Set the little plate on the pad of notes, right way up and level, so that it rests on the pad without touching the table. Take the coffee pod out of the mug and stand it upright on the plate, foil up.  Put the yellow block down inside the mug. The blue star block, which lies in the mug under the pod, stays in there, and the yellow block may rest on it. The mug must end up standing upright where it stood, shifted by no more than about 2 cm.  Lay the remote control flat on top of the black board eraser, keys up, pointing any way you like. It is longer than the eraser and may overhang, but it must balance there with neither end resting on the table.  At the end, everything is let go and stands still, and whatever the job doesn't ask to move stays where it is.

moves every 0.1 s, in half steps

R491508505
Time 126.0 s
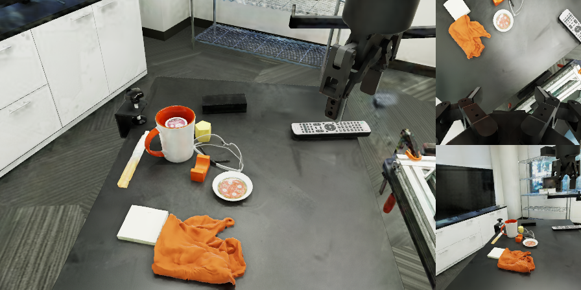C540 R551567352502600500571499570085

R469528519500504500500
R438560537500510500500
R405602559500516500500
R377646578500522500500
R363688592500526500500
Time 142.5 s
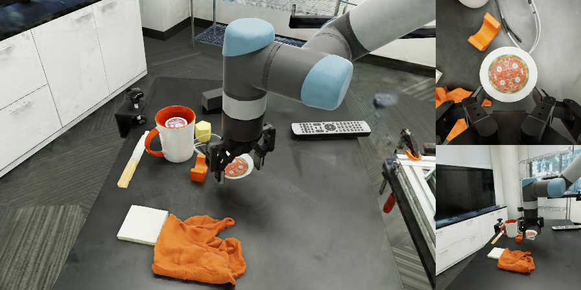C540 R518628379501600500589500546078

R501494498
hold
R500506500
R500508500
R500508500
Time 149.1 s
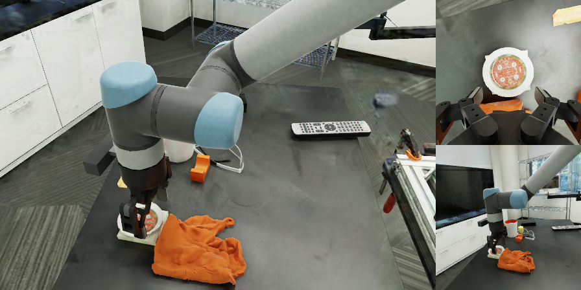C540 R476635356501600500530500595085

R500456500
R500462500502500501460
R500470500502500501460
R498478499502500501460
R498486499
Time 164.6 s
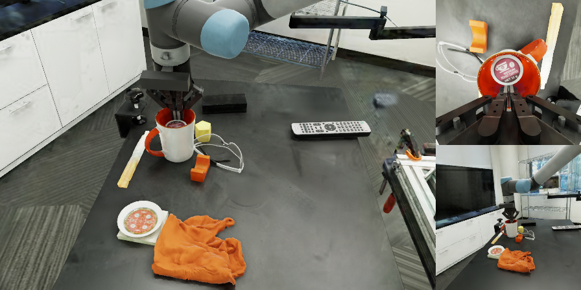C540 R483621419501599512400500508001

R502488491
R502484491
R499482492
R499480492
R499480492
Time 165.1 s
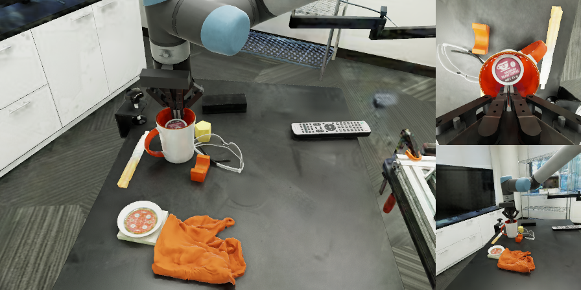C540 R483619418501599512400500508001

R498480490
R498482490
R498482490
R498484490
R498486490
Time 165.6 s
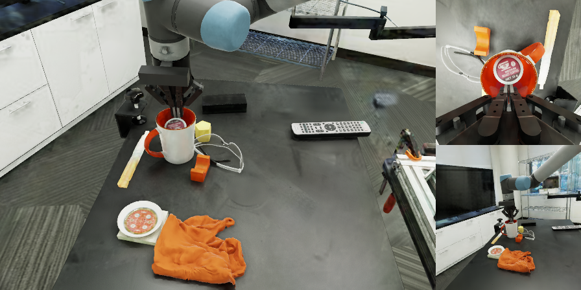C540 R483617417501599512400500508001

R499488492
R498492493
R498494496
R498494496
R500496497
R500496497
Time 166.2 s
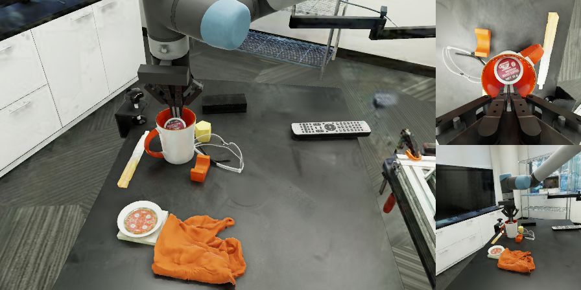C540 R483616416501599512400500508001

hold
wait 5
R499504502503500500499
R500506503
R500506503
R502508501506500499499
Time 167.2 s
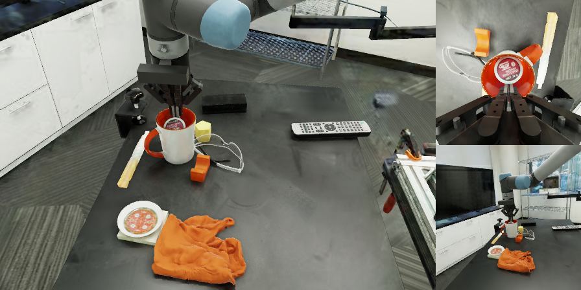C540 R483616416501599513400500508001

R503510500506500499514
R503512497507500498506
R503512497507500498516
R502512494507500498516
R502512494506500499507
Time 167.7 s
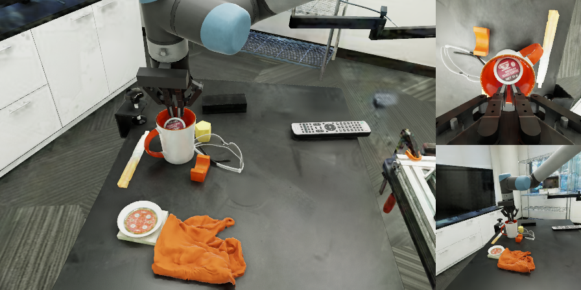C540 R483616416501599516400500508012

R502512494506500499517
R502512494506500499511
R502510494507500498509
R504510493507500498515
R504508493504500498509
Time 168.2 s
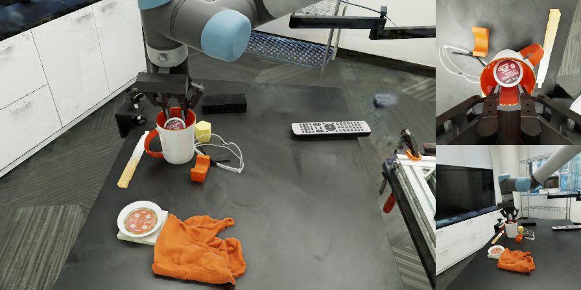C540 R483617415501598519400500508026

R504508493504500498507
R502506491503500500514
R502504491501500498509
R502504491501500498507
R502504494501500498507
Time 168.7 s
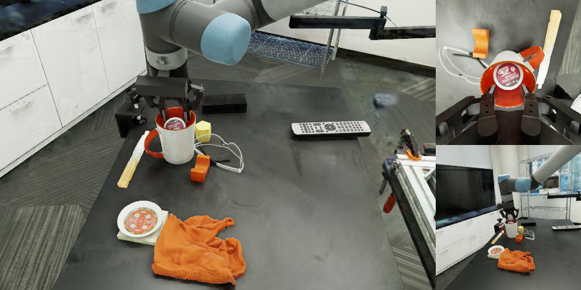C540 R483617414501598521400500508039

R504504495
R503504497
R504504498
hold
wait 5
R498498499500500500506
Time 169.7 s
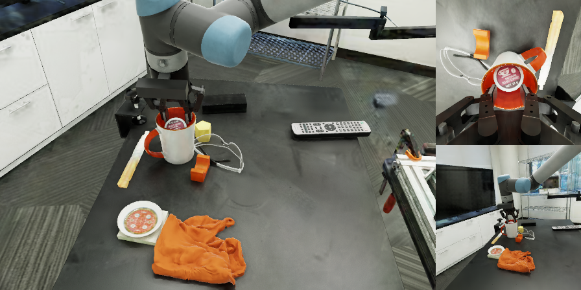C540 R483618413502598521400500508040

R498498496500500500506
R499500494500500500506
R498500493500500500506
R499500492
R499500492
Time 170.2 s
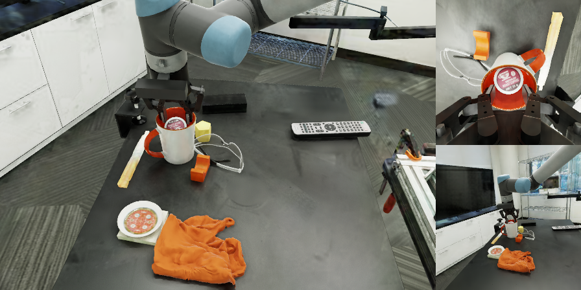C540 R483618413502598521400500508046

R499500494
R501500496
hold
hold
hold
R500502500500500500488
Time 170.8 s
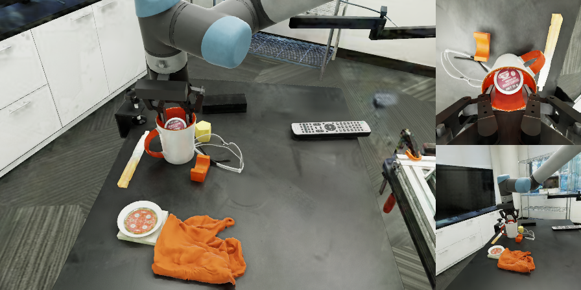C540 R483618412502598521400500508046

R500502500500500500488
R500502500500500500488
hold
R500502500500500500490
R500502500500500500490
R500502500500500500490
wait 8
R500466503
R503392505
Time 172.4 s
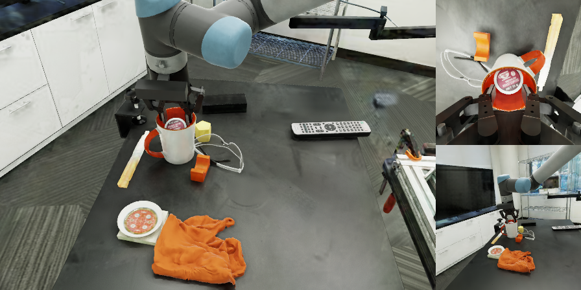C540 R483617412502598521400500508043

R510316503
R515292504
R513328503
R512380502
R507428504
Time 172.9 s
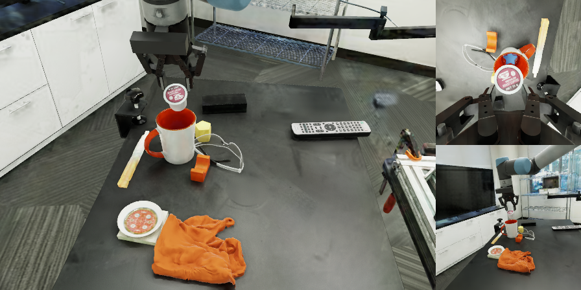C540 R484596412503598521400501508043

R503458503
R502474504
R500482503
R500486503
R500492503
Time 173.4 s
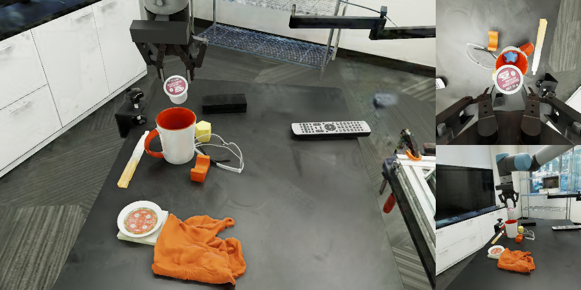C540 R485591412502598521400501508043

R500496503
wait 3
R498504499
R498504499
R498504499
R498504499
R501504498
R501504498
R489522478492504504490
R467566424477512509490
R440620350455526517490
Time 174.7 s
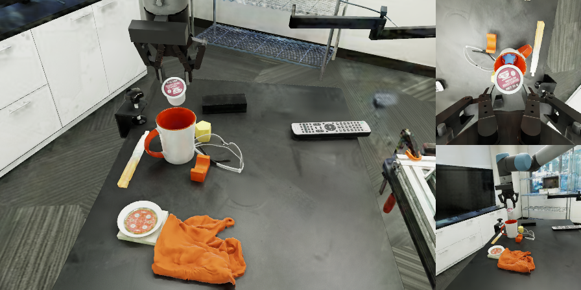C540 R483593409500598518401499510043

R422666273432538519490
R435642302440534516490
R440648270432538514490
R452632272431538508490
R468600321447530505490
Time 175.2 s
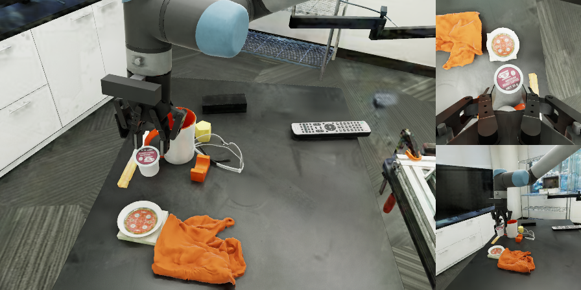C540 R473615378492599486404496529043

R478578350455526502490
R488548405472516500490
R496530442483510499490
R498518467491504498490
R500510484
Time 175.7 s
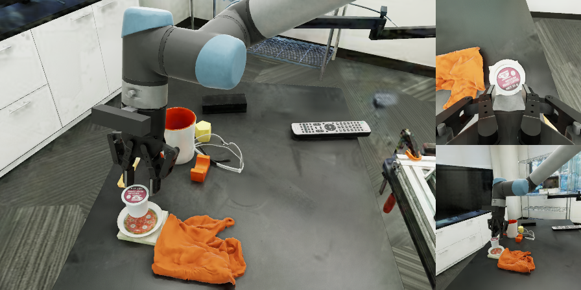C540 R471622363489595472407501538043

R501506493
R501504496
hold
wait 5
R500510500
R500530500
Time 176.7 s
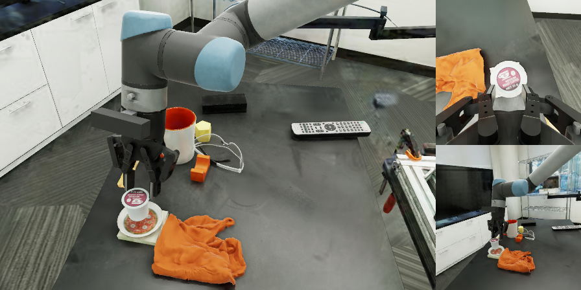C540 R471623362490595471407502538043

R501542498
R503538500
R503528500
R503518500
R503510500
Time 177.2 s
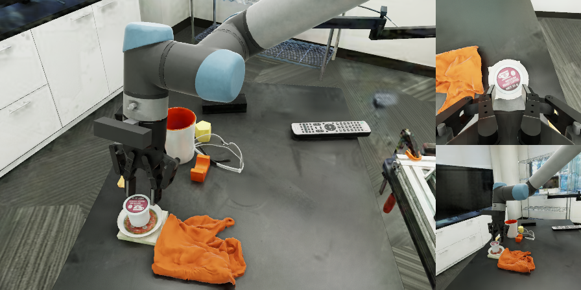C540 R471627362490595471407502538043

R503506500
hold
hold
hold
hold
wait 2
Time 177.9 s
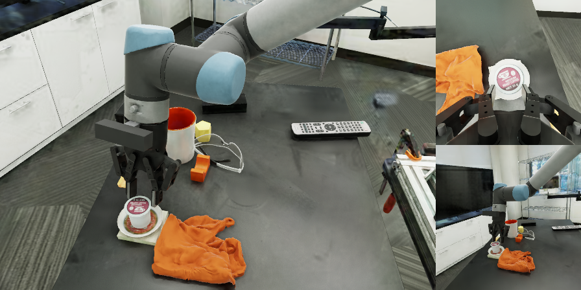C540 R472628362490595472407502538043

R500498500500500500514
R500498500500500500513
R500498500500500500513
R500498500500500500513
R499498502500500500508
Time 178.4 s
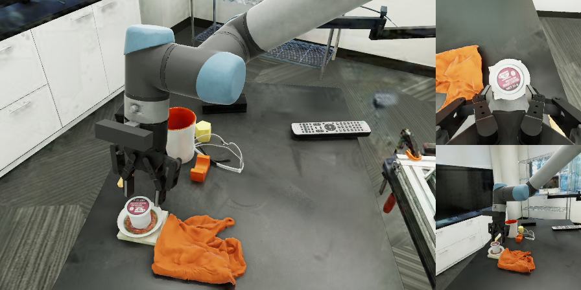C540 R472628362490595471407502538056

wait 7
R502490504
R504480511
R507470516
R509462520
R511458522
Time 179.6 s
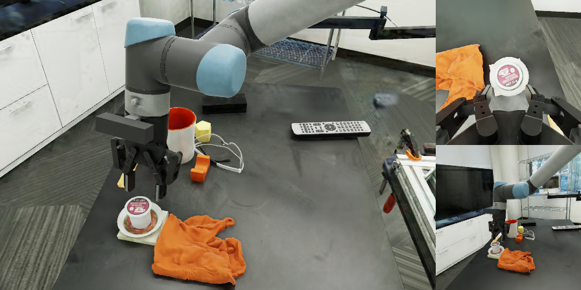C540 R472625364490595471407502538056

R509456520
R507462516
R504468511
R502476507
R500484503
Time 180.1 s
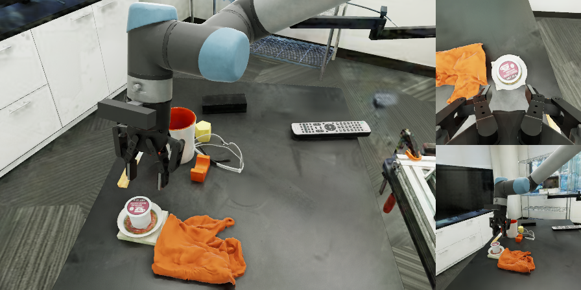C540 R473621366490595471407502538056

R499488502
R500492500
R500494500
R500496500
hold
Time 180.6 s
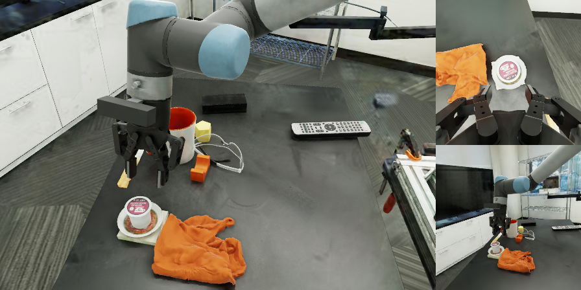C540 R473620366490595471407502538056

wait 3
R503498515
R512486554506496502500
R530468612512488502500
R551448674519482502500
R578428727524474499500
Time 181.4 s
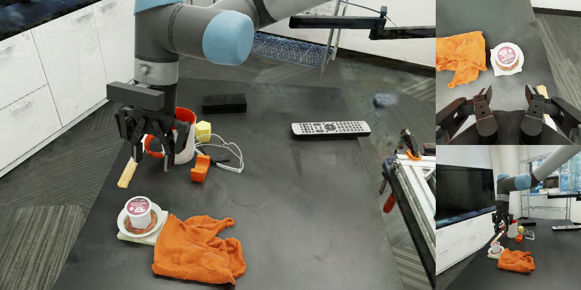C540 R475617375490596474406500535056

R567440689520478498500
R589430707521474497500
R605424710519474495500
R621420715519472492500
R599436666515478494500
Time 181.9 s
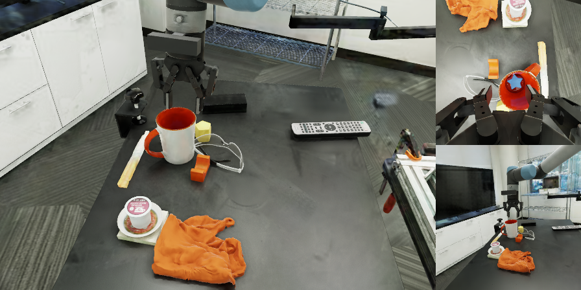C540 R490605410495599485402498521056

R595442645514480493500
R576456606509484495500
R553468572507490495500
R533480542503494497500
R518488522
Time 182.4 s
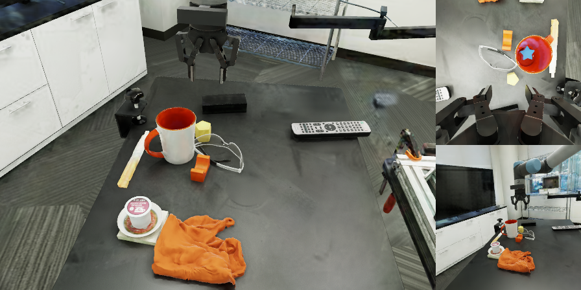C540 R500599425498599489401500513056

R507494511
R503498505
hold
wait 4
R492538504
R478620511
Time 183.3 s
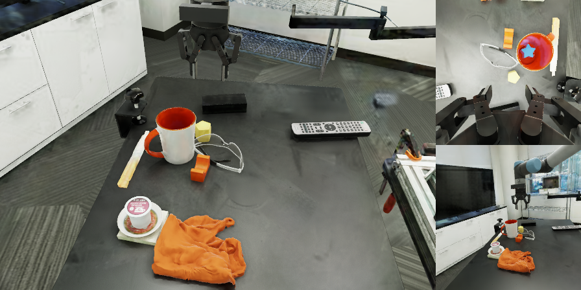C540 R501599427499599489401500513056

R469700513500504500500
R470722509
R477682502
R487626497
R494574495
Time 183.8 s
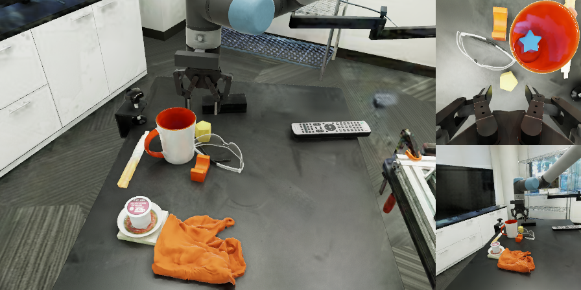C540 R497623429498599490401500514056

R498540493
R498524493
R501516493
R501510493
R501506496
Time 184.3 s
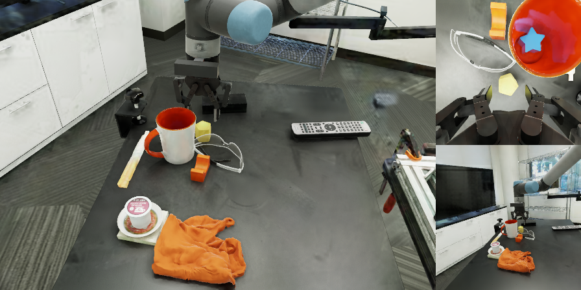C540 R497628428498599490401500515056

hold
hold
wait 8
R499506502502502501500
R497514503
R497524503
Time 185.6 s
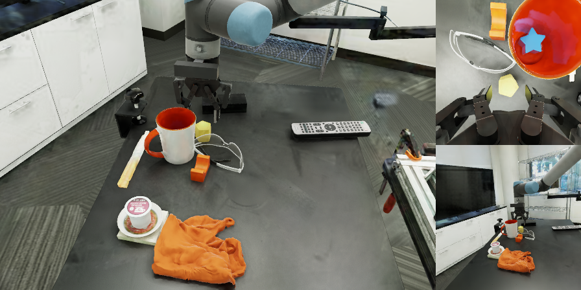C540 R497629428498599490401500515056

R499532502
R500538500
R501538498
R504534498
R504530498
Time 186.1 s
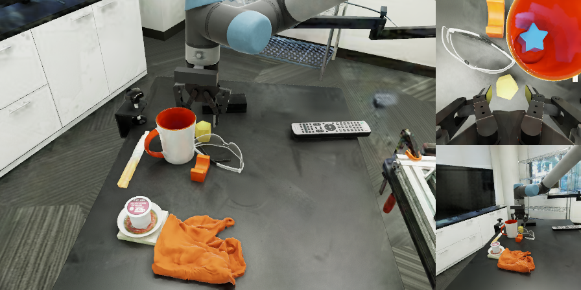C540 R496633429498599490401499515056

R504522498
R504516498
R504512498498502499473
R503510497498502499473
R501510498498502499473
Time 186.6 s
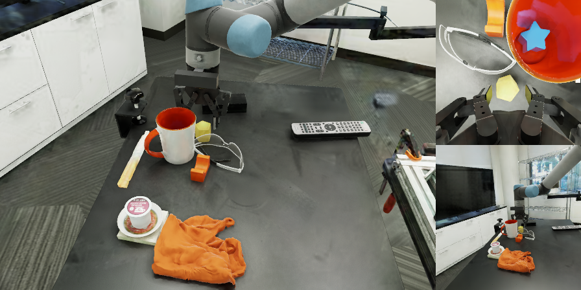C540 R496634428498599490401499516049

R501508498
R501506498498502499485
R504500498500500500492
R504500498500500500492
R504500498500500500492
R504500498
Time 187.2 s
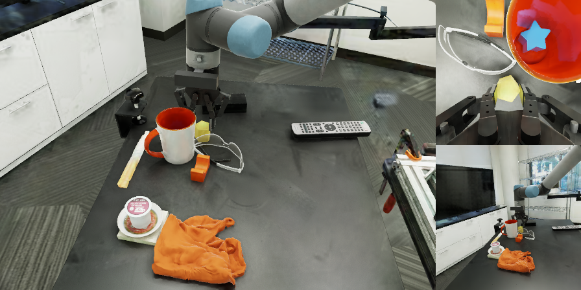C540 R496634428498599490401499516036

R504500498
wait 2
R504488498
R504476498
R504464498
R503452500
R499446502
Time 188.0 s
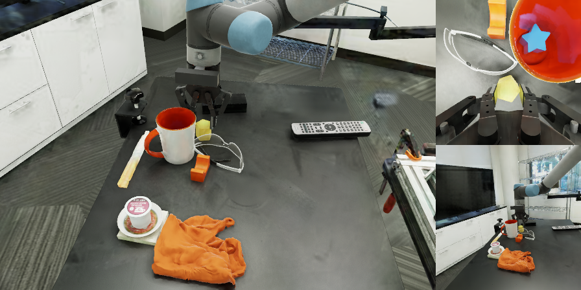C540 R497632428498599489401500516036

R497454503
R497464503
R497474503
R497480503
R497484503
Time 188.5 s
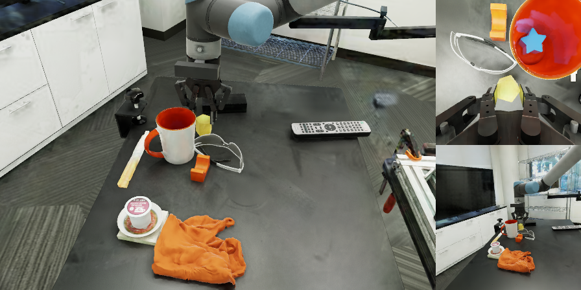C540 R497629428499599489401500516036

R497484503
R497486503
R497490503
R499494502
hold
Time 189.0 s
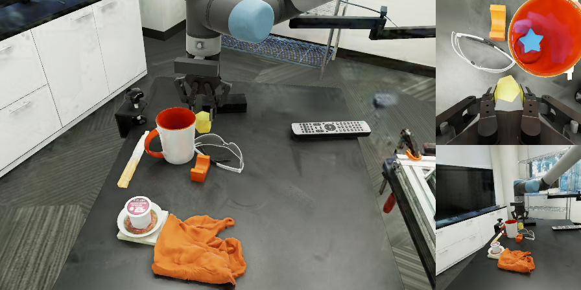C540 R497627428498599490401500516036

hold
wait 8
R497474497
R491408495
R489340491
R490318487
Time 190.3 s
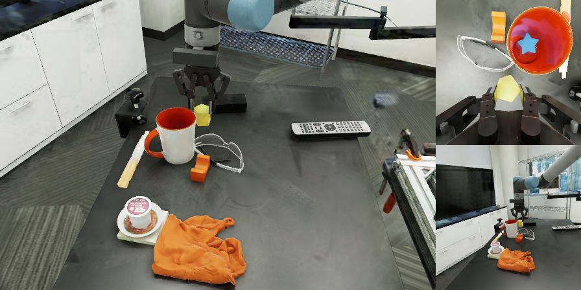C540 R496619428498599490401500516036

R492350488
R495396491
R496438492
R498466496
R497480497
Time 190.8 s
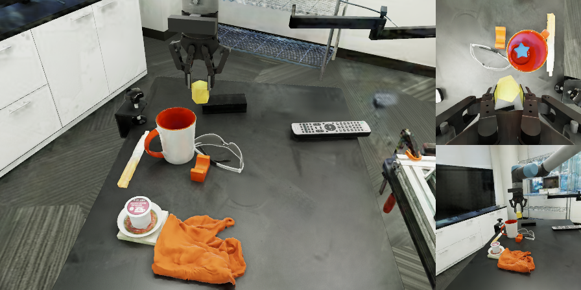C540 R496604427498599490401500516036

R498488499
R498494499
hold
hold
R500504500
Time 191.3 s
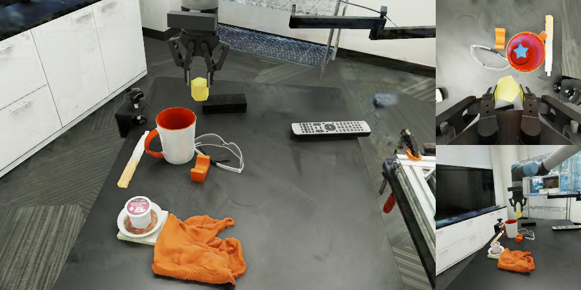C540 R495602426498599490401500516036

R500506500
R500506500
R500506500
R500506500
R500504500
R501504498
R495504493498504499490
R481504476498516499490
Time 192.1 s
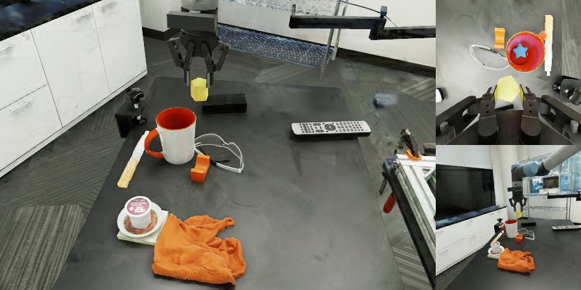C540 R495602427498599490401499516036

R460504451498532499490
R441504431500546500490
R428502415500556500490
R427502412500556500490
R438500424500548500490
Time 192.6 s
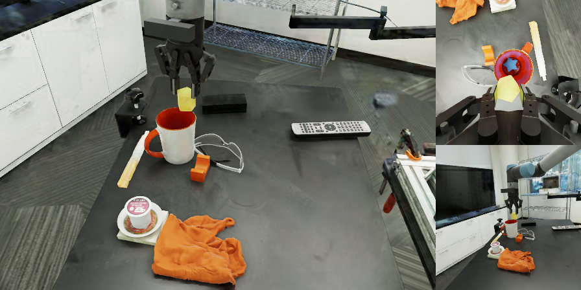C540 R487603416496599490408500539036

R456500446500534500490
R473498467500520500490
R484498485500510500490
R491496495
R496496499
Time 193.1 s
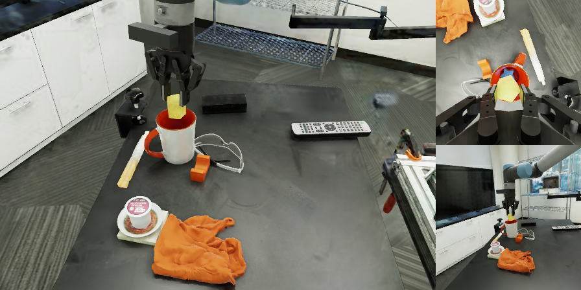C540 R483603411495599491413500549036

R496496502
hold
hold
hold
hold
